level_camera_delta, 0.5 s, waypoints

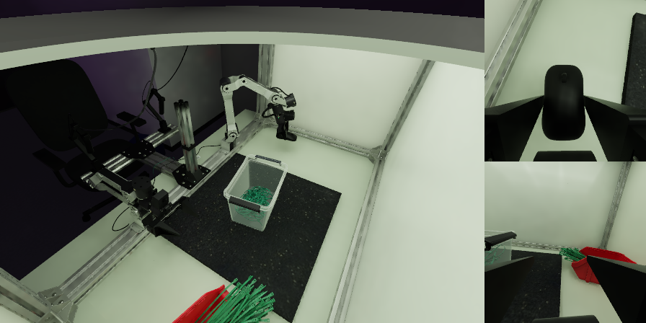R -179 643 447, 86 6 -50, -50 -11 -86, 88. L 244 726 1090, 35 93 -10, -28 0 -96, 64. Camera 820, 0 64 76, 100 0 0

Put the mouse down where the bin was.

L651543374500507500459
